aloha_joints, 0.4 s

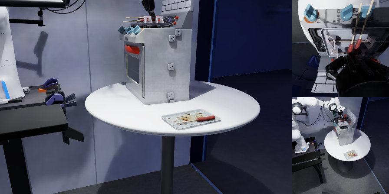R joints 3 10 0 -102 -7 133 17, 702 26 423, 35 -5 -93, 15 99 0, 12. Camera 134 -1094 367, 41 86 -29, 90 -43 0
[0.050, 0.174, 0.008, -1.779, -0.116, 2.316, 0.289, 0.13]

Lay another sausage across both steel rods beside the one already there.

[0.053, 0.159, 0.011, -1.821, -0.116, 2.340, 0.290, 0.14]
